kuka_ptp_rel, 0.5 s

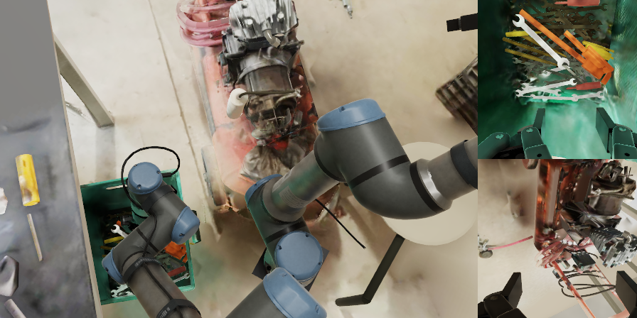R joints -37 -70 28 -23 -61 90, -50 -652 826, 61 1 -80, 55 72 42, 88. L joints -107 -97 -124 -54 105 31, 380 -33 314, -2 28 -96, -77 -62 -17, 50. Camera 80 4 1716, 13 -23 -97, -88 -48 0

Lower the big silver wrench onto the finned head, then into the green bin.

L: PTP_REL {A1 -1.03, A2 1.33, A3 0.93, A4 -1.72, A5 0.11, A6 2.34}
L: GRIP(49.9)
